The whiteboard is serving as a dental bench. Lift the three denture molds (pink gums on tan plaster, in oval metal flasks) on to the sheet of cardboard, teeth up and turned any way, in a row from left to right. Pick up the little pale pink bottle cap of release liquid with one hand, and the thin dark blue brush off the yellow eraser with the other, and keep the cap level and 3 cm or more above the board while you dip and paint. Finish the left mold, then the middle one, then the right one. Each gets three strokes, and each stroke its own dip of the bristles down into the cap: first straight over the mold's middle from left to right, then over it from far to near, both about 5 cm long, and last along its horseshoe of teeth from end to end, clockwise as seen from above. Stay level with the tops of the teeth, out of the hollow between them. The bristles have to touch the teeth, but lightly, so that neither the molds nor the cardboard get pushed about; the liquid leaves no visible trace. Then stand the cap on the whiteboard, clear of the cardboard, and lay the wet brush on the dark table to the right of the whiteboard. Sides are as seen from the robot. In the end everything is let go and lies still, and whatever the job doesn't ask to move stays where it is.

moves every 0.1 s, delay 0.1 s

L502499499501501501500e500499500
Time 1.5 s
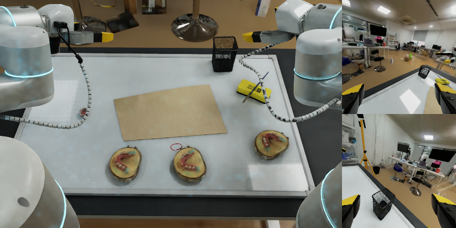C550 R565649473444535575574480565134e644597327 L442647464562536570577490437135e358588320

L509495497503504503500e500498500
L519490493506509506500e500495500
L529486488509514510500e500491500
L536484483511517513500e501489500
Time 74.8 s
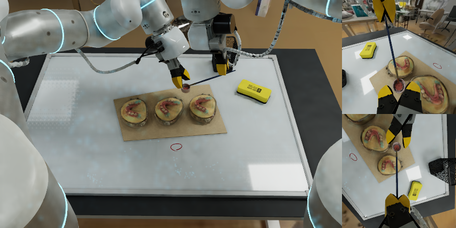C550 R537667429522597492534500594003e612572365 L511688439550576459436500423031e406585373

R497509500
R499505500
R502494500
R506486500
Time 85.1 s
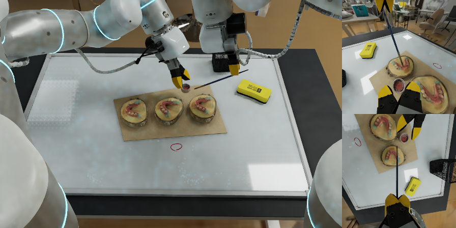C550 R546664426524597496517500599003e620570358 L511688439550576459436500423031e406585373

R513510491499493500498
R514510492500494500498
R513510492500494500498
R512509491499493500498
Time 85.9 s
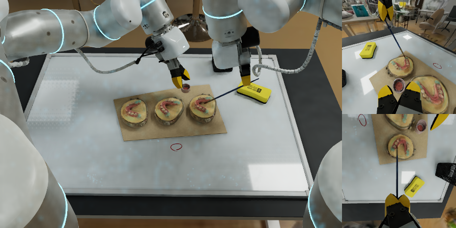C550 R554670421524597501496500600003e628571349 L511688439550576459436500423031e406585373

R506509494
R501510496
R496509499499502500498
R493508500499503500498
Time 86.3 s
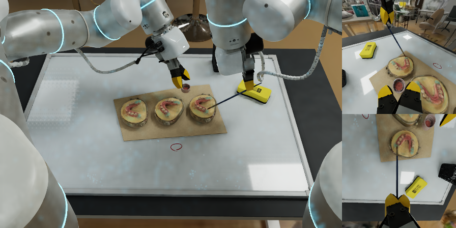C550 R556673420524597502493499600003e630572347 L511688439550576459436500423031e406585373

R491505502500503500498
R490503502500503500498
R490502502499503500498
R490501502499504500498
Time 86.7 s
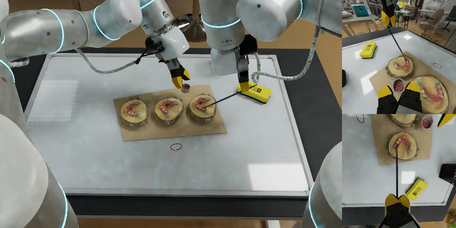C550 R553675421524597501498500600003e627573351 L511688439550576459436500423031e406585373

R490500503500504500498
R490500504500504500498
R492500504500505500498
R495500505500506500498
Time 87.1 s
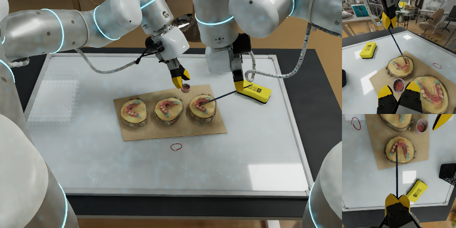C550 R550675422524597499505500600003e624573354 L511688439550576459436500423031e406585373

R498500506500506500498
R500501506500506500498
R503501505500505501498
R505501504500505501498
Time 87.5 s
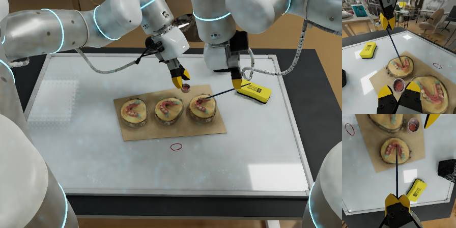C550 R549675424524597497513500599003e622574356 L511688439550576459436500423031e406585373

R509501503499505500498
R511501503499504500498
R512501502
R513501500
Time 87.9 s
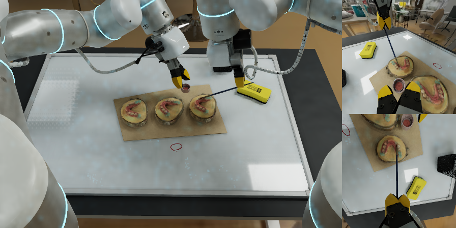C550 R552675425523597496518500598003e623574356 L511688439550576459436500423031e406585373

R514501500
R514501499
R513501499
R513501499
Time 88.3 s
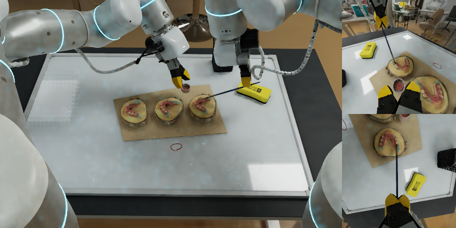C550 R557675425523597495519500598003e625574353 L511688439550576459436500423031e406585373

R509497499
R505492499500501500498
R514484500
R525479501
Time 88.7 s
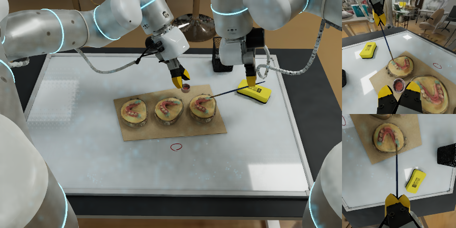C550 R560674425524597495519501598003e627573350 L511688439550576459436500423031e406585373

R533477501
R534476501
R520485500
R507493500
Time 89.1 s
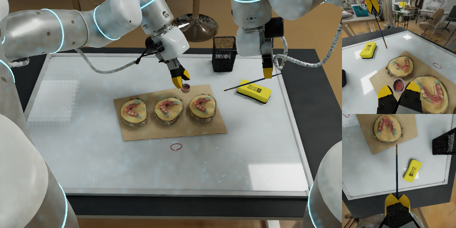C550 R571666425523597495519500598003e632570344 L511688439550576459436500423031e406585373

R500499499
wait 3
R509503503502506504498e507506492
R534513513506524513498e525522471
R572532519509545522498e541544443
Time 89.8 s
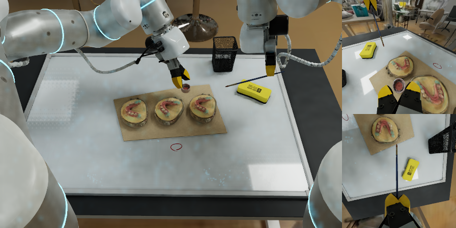C550 R572665427517598497526498596003e635573339 L511688439550576459436500423031e406585373

R610556513509560527498e547562421
R627578493505565526498e540571410
R587558482499539514498e521544443
R569557474498531511498e511536453
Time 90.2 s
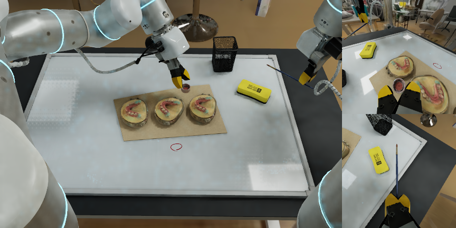C550 R606684431485598509584508553003e649593314 L511688439550576459436500423031e406585373

R542541485501526510498e505529465
R534535481498515505498e503520475
R515514489498504501498
hold
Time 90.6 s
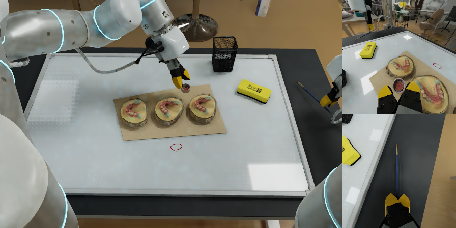C550 R622698425478597514594517529003e651603302 L511688439550576459436500423031e406585373

R499499501
hold
hold
L499502508501495501490e499503500
L495507528501484501490e496512498
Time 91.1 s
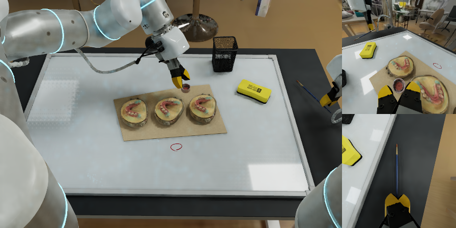C550 R621698425478597514594517529003e651603302 L511688439550577460438500422031e406586373

L488514547501473500490e493522497
L479520557500467500490e492528496
L475522551499469500490e493527496
L480517533499480500490e496520497
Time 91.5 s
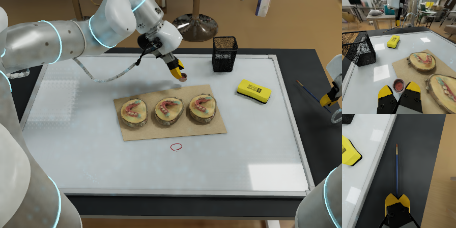C550 R621698426478596514594518529003e651603302 L508692458562577482472501404031e404592372

L489510513499492500490e499509499
L496504504
hold
hold
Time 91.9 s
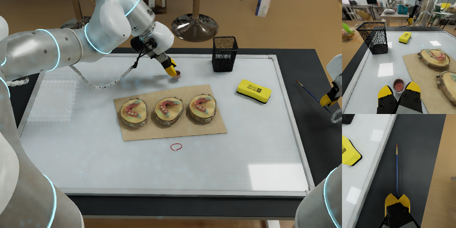C550 R621698426478596514594518529003e651603302 L504695464564576489484500401031e403597371

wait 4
R500501500500503500498 L500502500
R500502500500506500498 L500503500
R501504499500505499498 L500504499
R501505497499503499498 L500505500
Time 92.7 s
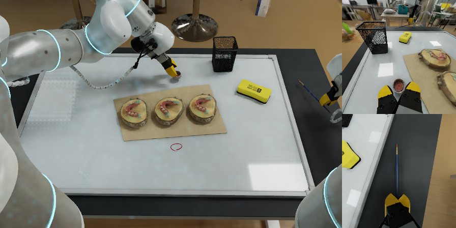C550 R621698426478596515595518524003e651604302 L504696464564576490484500401031e403597372

R500506497499503500498 L500505500
R500506498 L499505500
R501505499500502500498 L500503500
R501505499 L500503500
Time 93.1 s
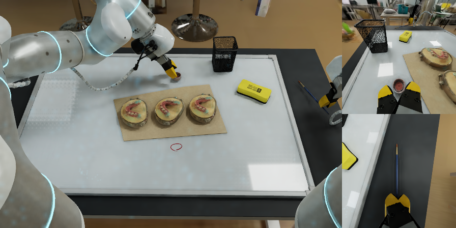C550 R621700426479597515596518521003e651604302 L504697464564576490484500401031e403598372

R501505499 L500503500
R501505498 L500503500
R501503498
R501502499
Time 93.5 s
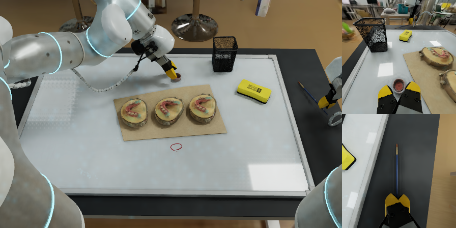C550 R621701426479597516596518520003e651605302 L504698464564576490484500401031e404598372

R501501499
R501501499
R501501499
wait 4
R501500500500500500540 L500500500500500500520
R501500500500500500540 L500500500500500500520
R500500500500500500537 L500500500500500500517
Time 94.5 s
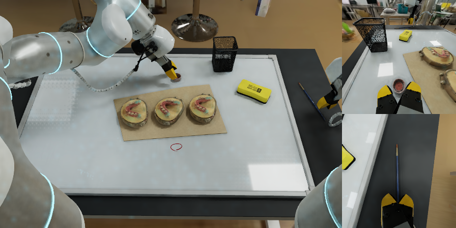C550 R621701425479597516596518520023e651605301 L504699464564576490484500401039e404598372

R500500500500500500517
R500500500500500500505
hold
hold
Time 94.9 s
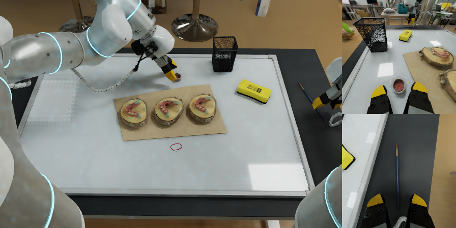C550 R621701425479597516596518520050e651604301 L504699464564576490484500401049e404598372

hold
R500490500 L500490500
R500480500 L500480500
R500463501 L501462500
R499452502 L501451500
R499456503 L502454502
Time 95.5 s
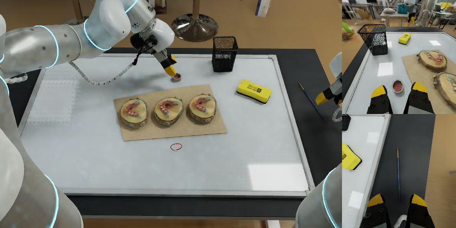C550 R622693424479597515597518519050e652600301 L504690463563577489484499401049e402594371

R499466504 L503463502
R498483501 L501480500
R499493501 L500491500
R498499500 L499499499
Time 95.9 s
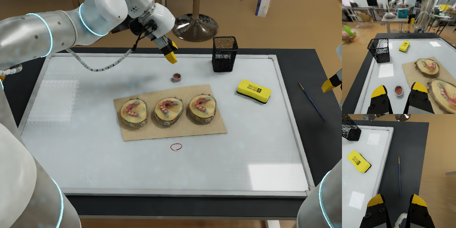C550 R622682425480597516597517520050e652594300 L505679464564576490484501401049e400590370

L499500498
L499500498
hold
hold
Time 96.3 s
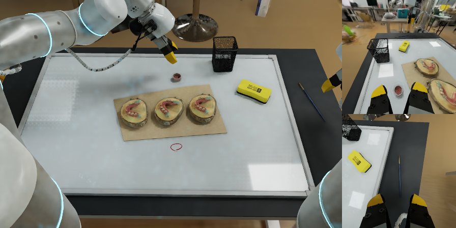C550 R622682425479597516597517520050e652594300 L504678464564576490484500401049e400590370

hold
hold
hold
hold
